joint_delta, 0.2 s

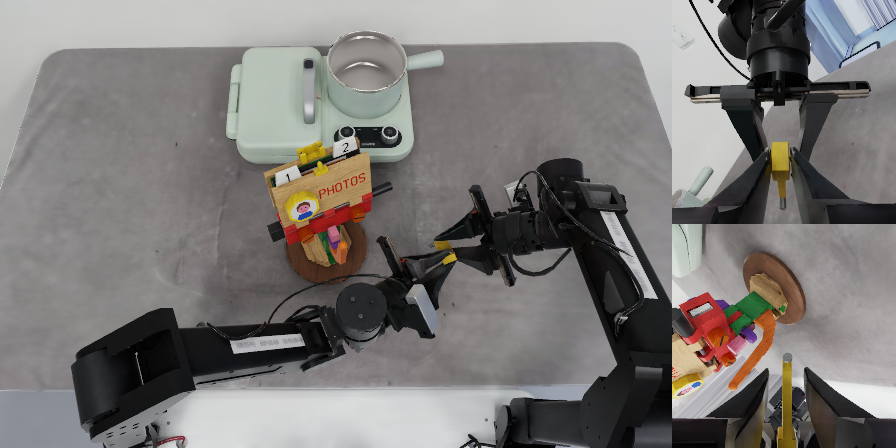R joints -6 84 65 -63 -54 42, 277 -190 163, 11 78 -62, -64 -42 -64, 25. L joints -68 108 56 49 -14 39, 244 -180 189, 60 -80 -7, -65 -43 -63, 11. Camera -12 -12 873, 42 -1 -91, -1 -100 0

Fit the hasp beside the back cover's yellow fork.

R500500498502501500501 L500500500500500500489
